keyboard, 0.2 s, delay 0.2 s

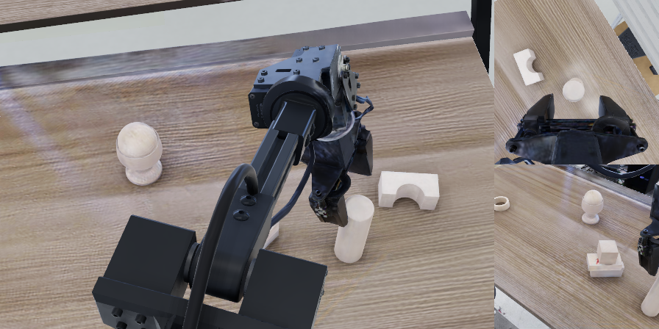R 91 598 366, 24 97 -9, -42 2 -91, 52. Camera 722, 0 84 55, 100 0 0

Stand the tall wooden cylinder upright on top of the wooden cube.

> d4 f1 w1 e1
